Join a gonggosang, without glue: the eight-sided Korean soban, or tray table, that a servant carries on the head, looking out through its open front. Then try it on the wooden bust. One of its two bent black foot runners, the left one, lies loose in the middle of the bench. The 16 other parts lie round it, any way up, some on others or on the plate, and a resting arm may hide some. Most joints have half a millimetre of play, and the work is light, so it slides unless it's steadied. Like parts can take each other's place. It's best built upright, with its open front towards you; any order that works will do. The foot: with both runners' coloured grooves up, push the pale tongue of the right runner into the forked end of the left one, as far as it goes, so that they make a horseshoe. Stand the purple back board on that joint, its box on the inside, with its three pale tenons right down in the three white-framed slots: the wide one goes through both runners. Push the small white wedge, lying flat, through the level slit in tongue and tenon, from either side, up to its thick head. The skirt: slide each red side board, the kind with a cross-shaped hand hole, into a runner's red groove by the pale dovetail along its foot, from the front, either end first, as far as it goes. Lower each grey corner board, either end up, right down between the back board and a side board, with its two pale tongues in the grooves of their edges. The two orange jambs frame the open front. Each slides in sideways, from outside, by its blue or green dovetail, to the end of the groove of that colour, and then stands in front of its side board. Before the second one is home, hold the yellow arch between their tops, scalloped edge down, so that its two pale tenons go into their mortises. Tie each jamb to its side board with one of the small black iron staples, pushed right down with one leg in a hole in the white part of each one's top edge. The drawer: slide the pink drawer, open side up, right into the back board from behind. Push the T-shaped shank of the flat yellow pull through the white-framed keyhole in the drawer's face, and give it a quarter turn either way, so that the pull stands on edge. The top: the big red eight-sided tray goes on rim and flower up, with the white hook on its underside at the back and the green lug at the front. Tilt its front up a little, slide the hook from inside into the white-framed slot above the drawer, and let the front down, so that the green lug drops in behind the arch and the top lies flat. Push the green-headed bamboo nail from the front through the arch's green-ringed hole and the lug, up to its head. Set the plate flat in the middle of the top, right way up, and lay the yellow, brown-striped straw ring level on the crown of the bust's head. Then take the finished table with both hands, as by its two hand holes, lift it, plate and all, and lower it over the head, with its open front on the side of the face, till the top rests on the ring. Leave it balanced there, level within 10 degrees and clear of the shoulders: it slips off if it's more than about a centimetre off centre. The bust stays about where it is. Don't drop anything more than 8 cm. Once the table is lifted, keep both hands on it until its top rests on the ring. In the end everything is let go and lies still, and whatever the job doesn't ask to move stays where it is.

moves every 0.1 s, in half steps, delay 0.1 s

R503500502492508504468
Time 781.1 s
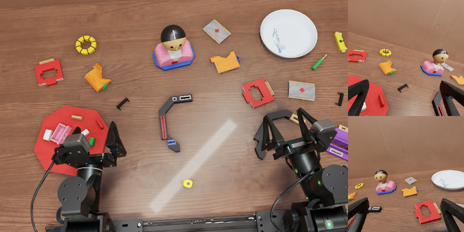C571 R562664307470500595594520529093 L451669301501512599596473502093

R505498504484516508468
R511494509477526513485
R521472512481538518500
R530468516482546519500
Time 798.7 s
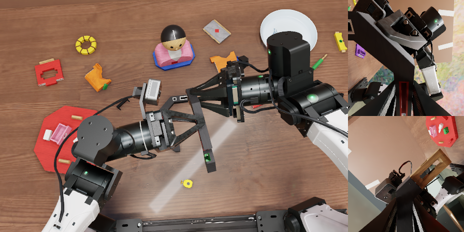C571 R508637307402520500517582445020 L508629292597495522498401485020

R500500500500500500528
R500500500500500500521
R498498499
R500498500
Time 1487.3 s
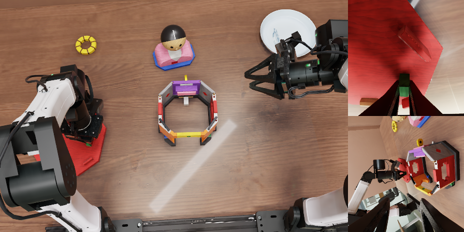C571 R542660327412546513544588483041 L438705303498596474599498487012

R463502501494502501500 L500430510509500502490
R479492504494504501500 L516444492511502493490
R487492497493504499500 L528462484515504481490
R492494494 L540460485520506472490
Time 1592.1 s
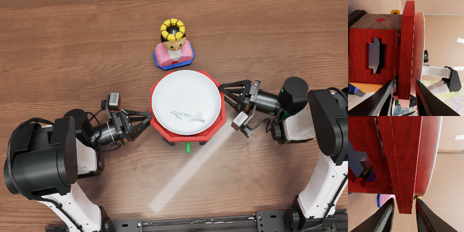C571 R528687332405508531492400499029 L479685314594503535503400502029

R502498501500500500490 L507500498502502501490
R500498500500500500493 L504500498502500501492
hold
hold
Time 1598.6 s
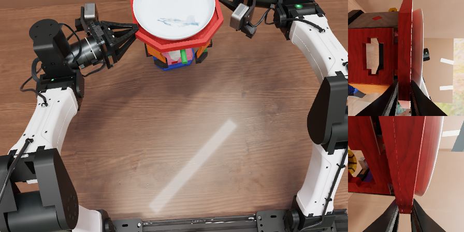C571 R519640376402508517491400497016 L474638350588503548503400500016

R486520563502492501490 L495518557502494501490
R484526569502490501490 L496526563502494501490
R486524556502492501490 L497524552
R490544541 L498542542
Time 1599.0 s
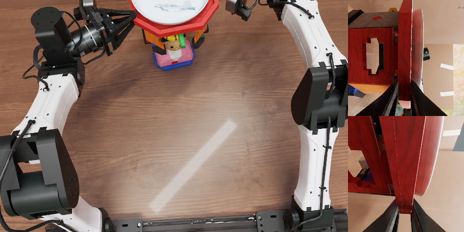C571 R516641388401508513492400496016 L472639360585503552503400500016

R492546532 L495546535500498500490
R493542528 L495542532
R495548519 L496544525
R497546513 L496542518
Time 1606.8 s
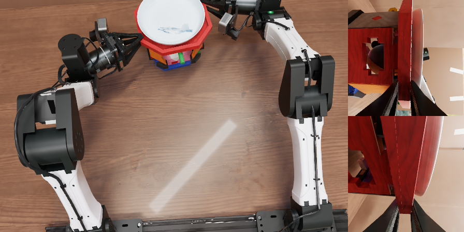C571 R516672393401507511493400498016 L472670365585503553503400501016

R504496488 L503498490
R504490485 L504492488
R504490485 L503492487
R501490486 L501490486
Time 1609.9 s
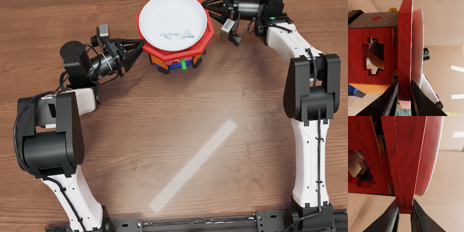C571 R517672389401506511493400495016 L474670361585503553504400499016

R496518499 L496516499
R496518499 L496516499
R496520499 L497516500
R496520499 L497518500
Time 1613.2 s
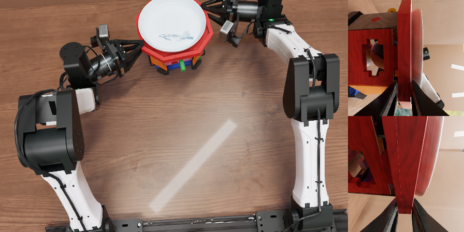C571 R517673389401507512493400496019 L473671361585502552504400498018

R502500501500500500505 L498500499498498499506
R502502501500500500505 L498498499498498499506
R500502500500500500510 L500498500498498499509
R500502500500500500507 L498500499498498499506
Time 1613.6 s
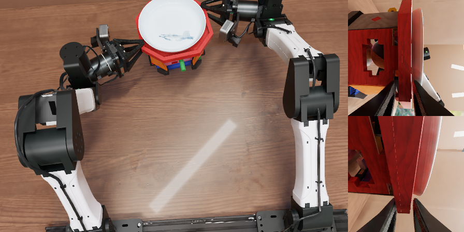C571 R517672389401507512493400496023 L473671361585502552504400498023

hold
hold
hold
hold
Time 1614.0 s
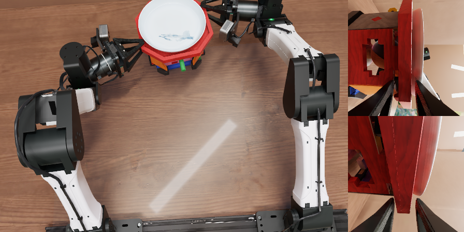C571 R517672389401507512493400495029 L473672361585502552504400499029

hold
hold
hold
hold
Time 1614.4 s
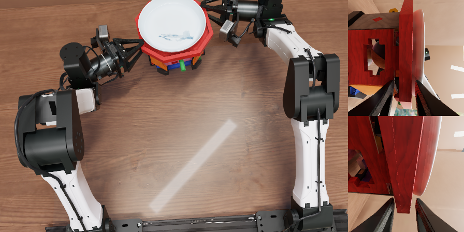C571 R517672389401507512493400495029 L473672361585502553503400499029

hold
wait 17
R517500495 L492484494506502502500
R533500488496500499500 L483472489510502503500
R534500483 L477476484510504503500
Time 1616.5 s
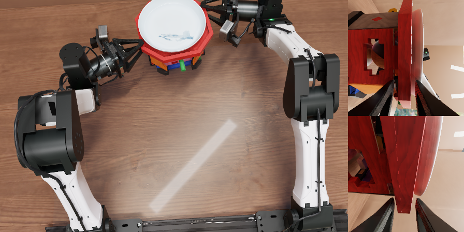C571 R517673389401507512493400496029 L472671361585502553503400498029

R541494481497496500500 L477488477506506502500
R548476482 L471500469500506503500
R552470480504496501500 L468506467497506500500
R545464482507498501500 L474506472499506502500
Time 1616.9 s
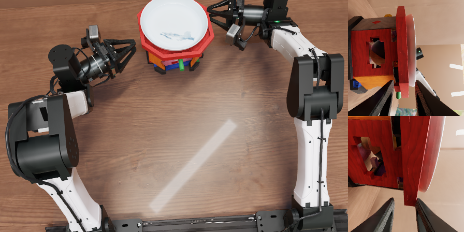C571 R522677388401508511492400501029 L467668358584501554504400496029

R541456481510498503500 L477506474499506502500
R533448481512496502500 L484506475499506502500
R529444480509496502500 L483504476500506500500
R526440483514496501500 L486504479500506500500
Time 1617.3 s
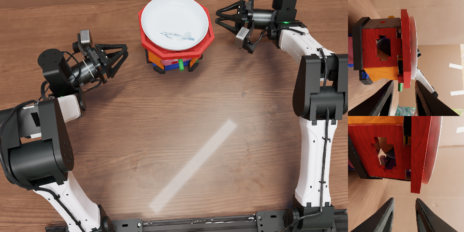C571 R529680387401509512492400504029 L462668355584502554505400496029

R522436485516496502500 L491506483498506499500
R516440490513496503500 L494508485498506499500
R511446493512496502500 L496514489496504499500
R508448496510498500500 L495518491496504499500
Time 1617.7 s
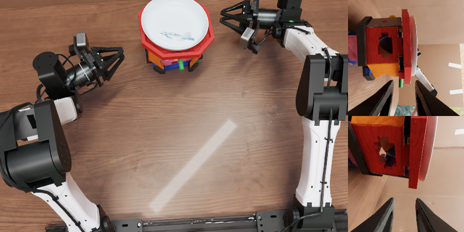C571 R531679387401508512492400500029 L460668353585502553504400497029

R508448499510498500500 L496518492
R507448498509498502500 L501516493496504499500
R507448498509498502500 L502516494496504499500
R507450498509498502500 L502516494496504499500
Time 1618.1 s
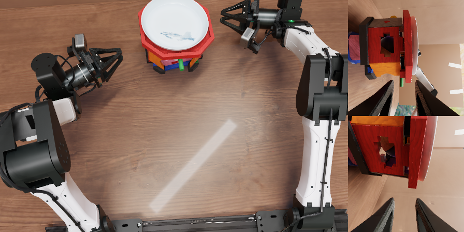C571 R532679387401508512492400500029 L459669353584502554504400497029

R507450498509498502500 L502514494494504498500
R507450498509498502500 L502514494494504498500
R507452498509498502500 L502512497
R504458495509498502500 L501510498
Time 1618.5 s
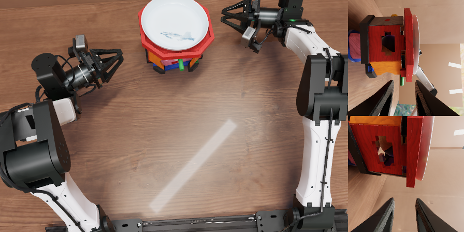C571 R532678387401508512492400499029 L459669352585502553504400498029

R501466496507498501500 L500510500
R500482497 L500510500
L499510502
R499508502 L499510502
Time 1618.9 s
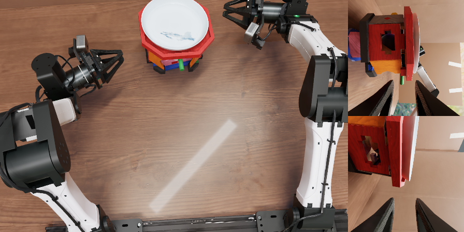C571 R533672387401506511493400495029 L460670352585502552504400498029

R499508502 L499508502
R499508502 L499506502
R499508502
R499508502
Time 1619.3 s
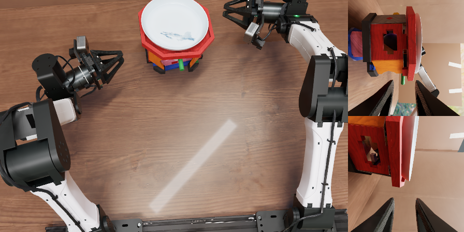C571 R533672387401506511493400495029 L459671352585503552504400499029

R499506502
R499506502
R500508500
R500508500
R500508500
R500508500
R500508500
R500508500
R500508500
R500508500
R500508500
R500508500
R500508500
R500508500
R500506500
R500506500
R500506500
R500506500
R500506500
R500506500
R500506500
R500506500
R500506500
R500506500
R500506500
R500506500
R500504500
hold
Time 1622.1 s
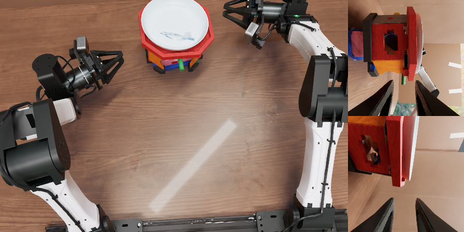C571 R533672387401506511493400495029 L459671352585503552504400499029

hold
hold
hold
hold
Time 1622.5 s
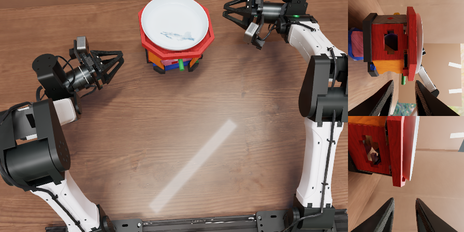C571 R533672387401506511493400495029 L459671352585503552504400499029

hold
hold
hold
hold
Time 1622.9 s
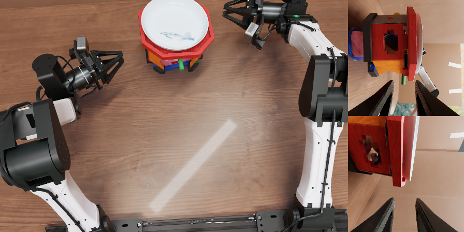C571 R533672387401506511493400495029 L459671352585503552504400499029

hold
hold
hold
hold
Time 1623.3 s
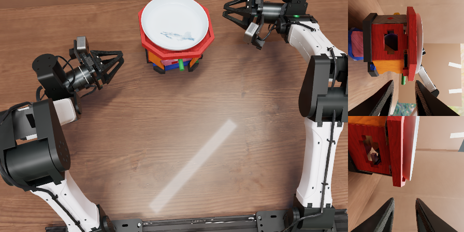C571 R533672387401506511493400495029 L459671352585503552504400499029

hold
hold
hold
hold
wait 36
done
